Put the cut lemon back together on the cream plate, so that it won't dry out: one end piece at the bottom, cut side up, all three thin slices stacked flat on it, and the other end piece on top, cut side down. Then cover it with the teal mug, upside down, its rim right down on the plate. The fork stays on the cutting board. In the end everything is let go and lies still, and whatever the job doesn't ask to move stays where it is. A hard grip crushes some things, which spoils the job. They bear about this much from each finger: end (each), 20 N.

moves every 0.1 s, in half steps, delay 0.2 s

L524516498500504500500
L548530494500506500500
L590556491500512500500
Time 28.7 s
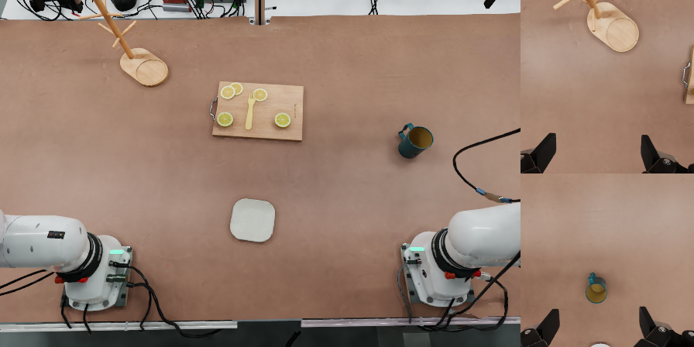C569 R645640407499600494600501502088e636590295 L380644410497600497600503494089e373590295

L622576489502516498500
L642588483502516498500
L648594479502516498500
L646594479502516498500
L644592481502516498500
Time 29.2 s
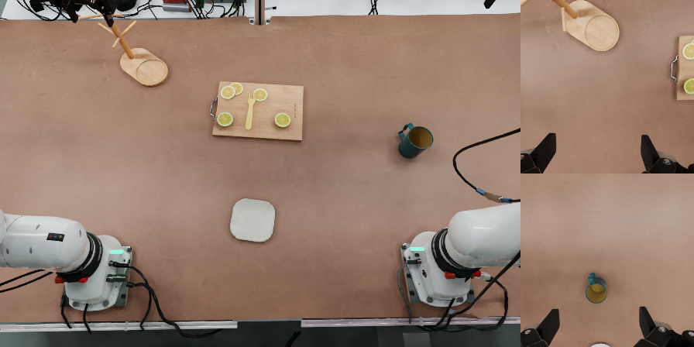C569 R645640407499600494600501502088e636590295 L397655409496600497599503484089e375590295

L642592483502516496500
L642592485502516496500
L642592485502516496500
L642590485502516498500
L642590487502518498500
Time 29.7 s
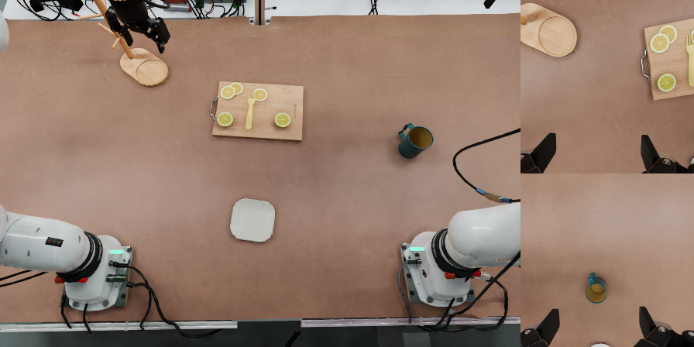C569 R645640407499600494600501502088e636590295 L425673405497600498596502471089e379591298

L642590489502518500500
L640590493504518502500
L640590497504518502500
L644586501504518502500
L646586503504518500500
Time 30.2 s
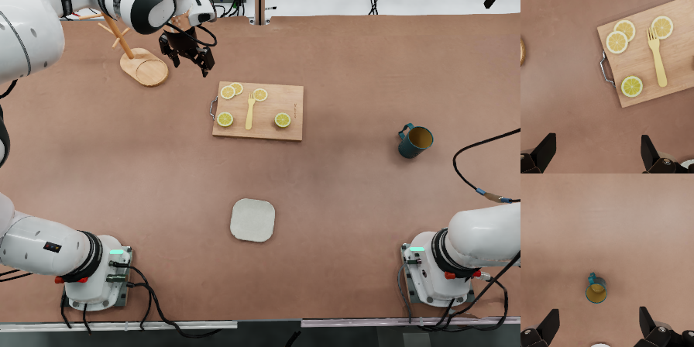C569 R645640407499600494600501502088e636590295 L450689401499600498592500460089e385595306

L648586505504518500500
L650586507504516500500
L652586507504516500500
L654588507504516500500
L656588507504518498500
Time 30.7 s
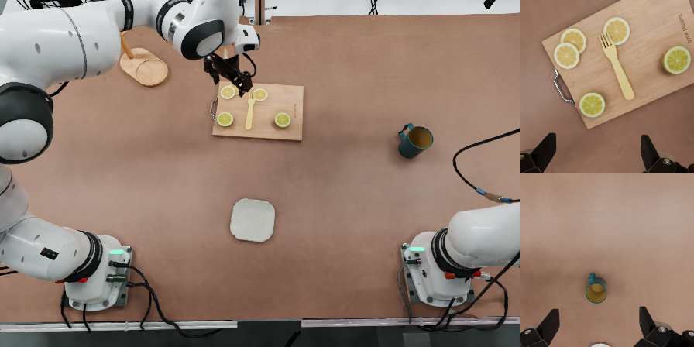C569 R645640407499600494600501502088e636590295 L478708397499600498585500447089e397605318

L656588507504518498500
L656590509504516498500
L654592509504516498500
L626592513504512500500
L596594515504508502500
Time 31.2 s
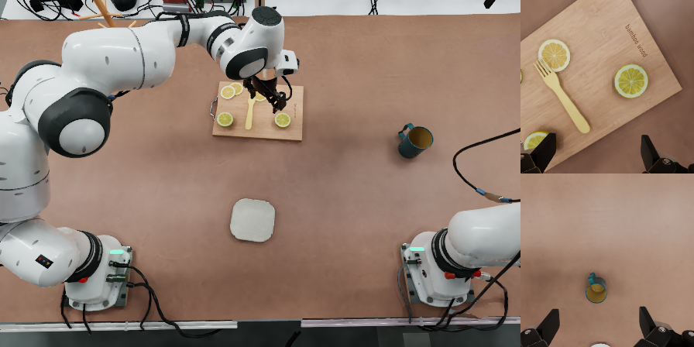C569 R645640407499600494600501502088e636590295 L502723394500600499578499437089e411619327

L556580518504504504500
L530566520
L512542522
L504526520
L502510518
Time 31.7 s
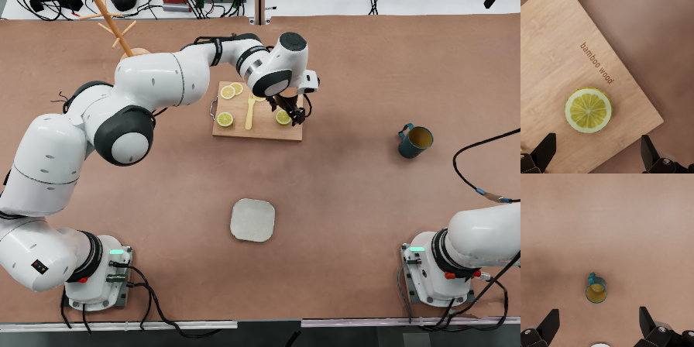C569 R645640407499600494600501502088e636590295 L520743393501600498574498433089e424639331

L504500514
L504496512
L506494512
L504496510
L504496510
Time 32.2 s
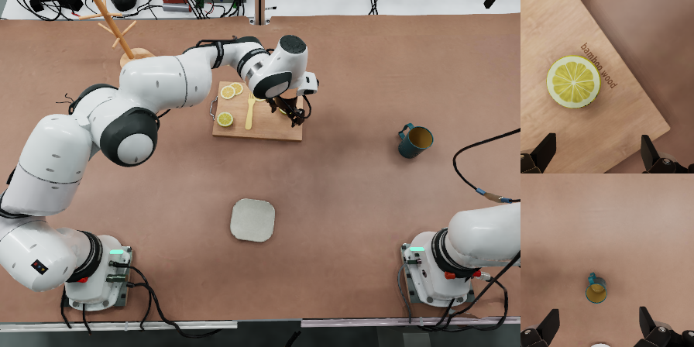C569 R645640407499600494600501502088e636590295 L520745394501600498574498433089e425642332

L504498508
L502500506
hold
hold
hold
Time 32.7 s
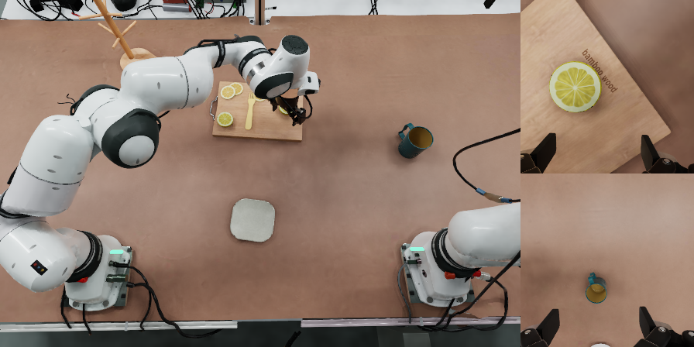C569 R645640407499600494600501502088e636590295 L521745395500600501573500432089e425643332

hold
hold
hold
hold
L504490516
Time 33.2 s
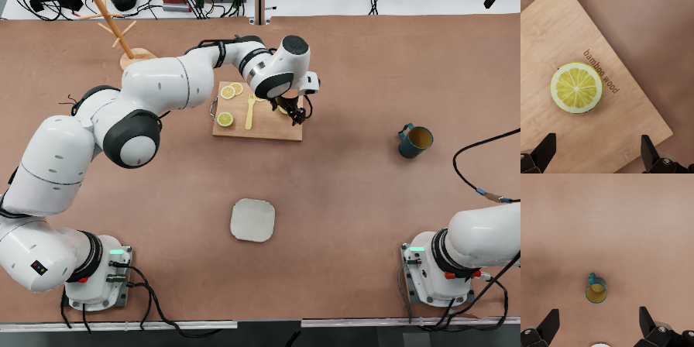C569 R645640407499600494600501502088e636590295 L521745395500600501574501432089e426644332

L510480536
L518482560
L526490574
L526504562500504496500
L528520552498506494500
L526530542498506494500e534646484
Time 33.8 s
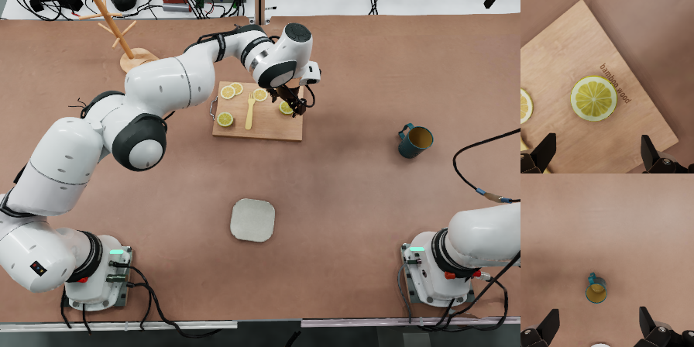C569 R645640407499600494600501502088e636590295 L521741402498600501575502434089e428651332

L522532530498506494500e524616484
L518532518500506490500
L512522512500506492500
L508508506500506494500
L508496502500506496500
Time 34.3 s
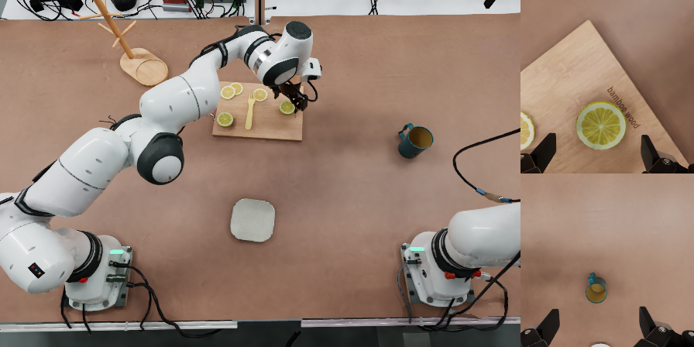C569 R645640407499600494600501502088e636590295 L523746408499600502575501434089e432669331

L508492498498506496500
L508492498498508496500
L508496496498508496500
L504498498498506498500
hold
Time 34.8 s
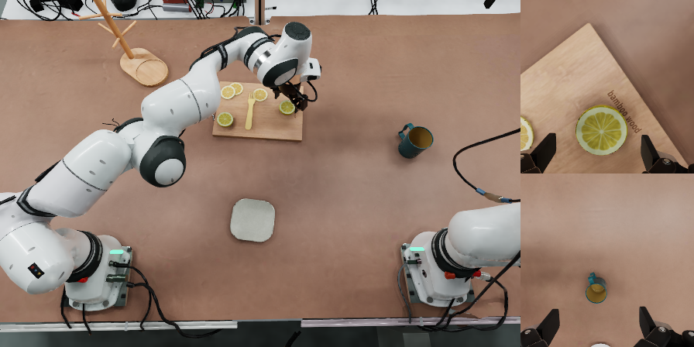C569 R645640407499600494600501502088e636590295 L524746409501600502575501434089e433672330

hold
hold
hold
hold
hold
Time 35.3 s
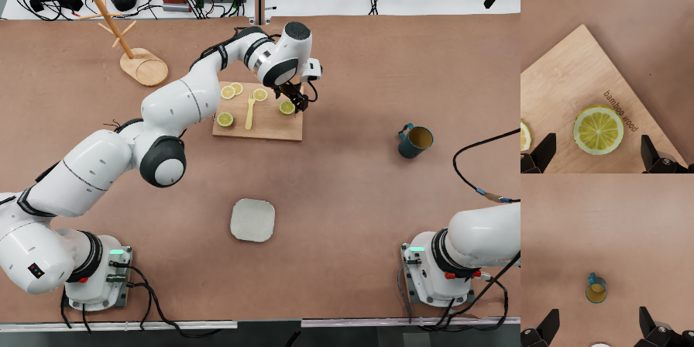C569 R645640407499600494600501502088e636590295 L524746409501600502573500432089e433672330

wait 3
L502504502504500496500
L506506506506500496500
L502506502508500492500e460394536
L504512504510500488500e448374542
L498516500512498486500e440358544
L484518490508496492500e446368538
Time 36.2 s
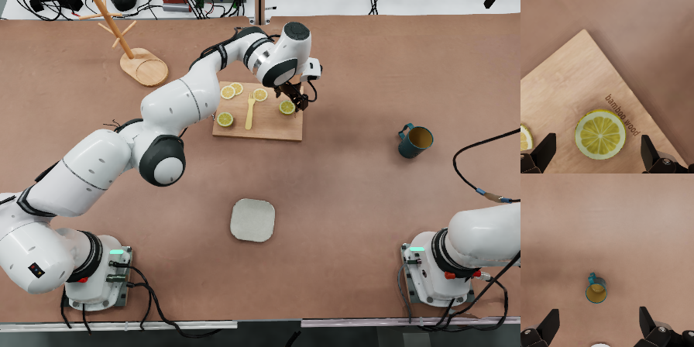C569 R645640407499600494600501502088e636590295 L524746410502600503573500432089e433672330

L472518480
L468516478
L476516484502494504500
L482512490504494502500
L484506496504494502500
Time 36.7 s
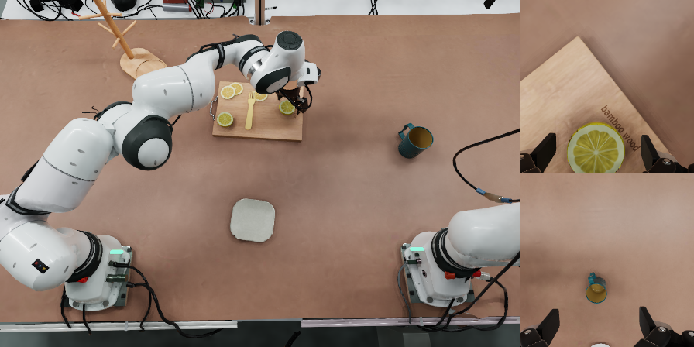C569 R645640407499600494600501502088e636590295 L527751411510599507572498431089e427660335

L482500500502494502500
L480496502502494502500
L480494502502494502500
L482494502502494502500
L482498496502494502500
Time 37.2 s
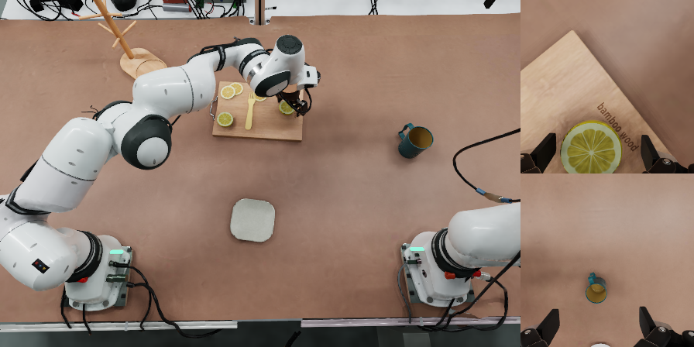C569 R645640407499600494600501502088e636590295 L527753410510599508572498430089e427659336

L484508488
L488518480
L492524478
L498520484
L502512492
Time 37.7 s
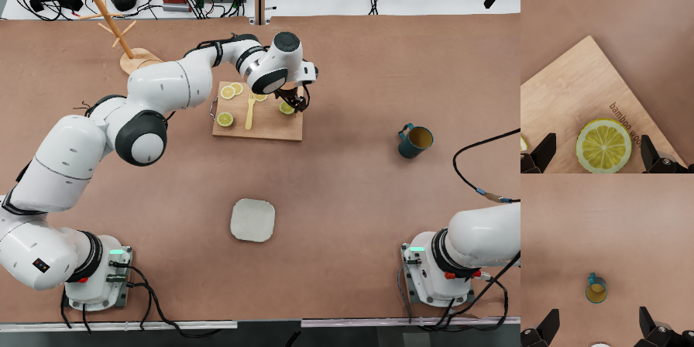C569 R645640407499600494600501502088e636590295 L524750411509599510574500433089e425655336

L504502500
L504498504
L504496504
L504496504
L504498504
L504498502
L504500502
L504500502
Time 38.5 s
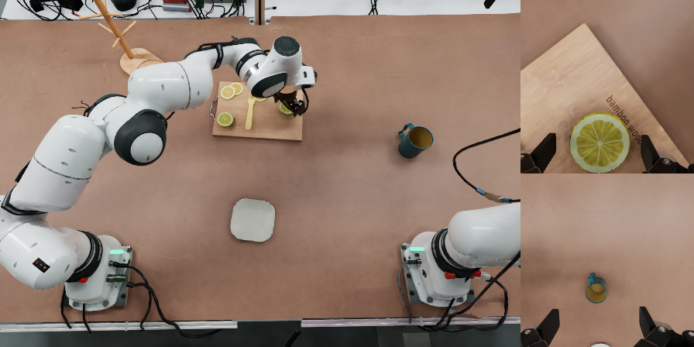C569 R645640407499600494600501502088e636590295 L524752410509599509574500433089e425654336

hold
L504502500
L502504498
L502504496
L502506496
